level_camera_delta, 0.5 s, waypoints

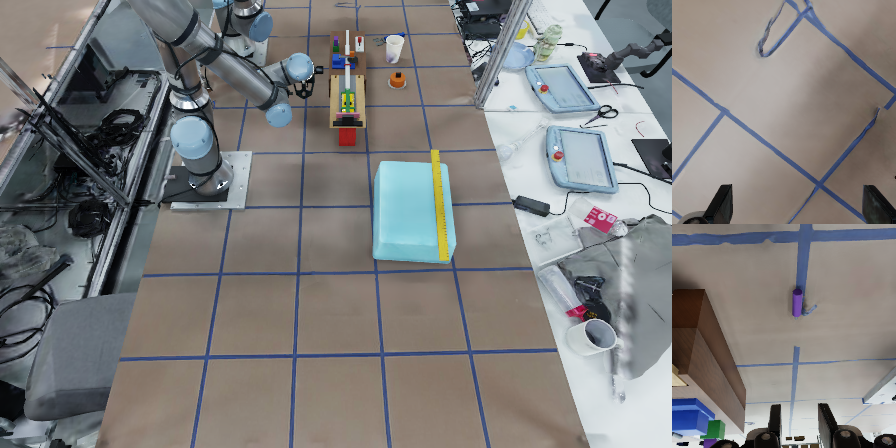R -123 866 1164, -2 63 78, -100 -1 -2, 29. L -79 712 1729, 0 100 0, 63 0 -77, 87. Camera 997, -1 87 49, 100 1 0

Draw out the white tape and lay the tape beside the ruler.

R603439605455500503499 L500500500500501500501
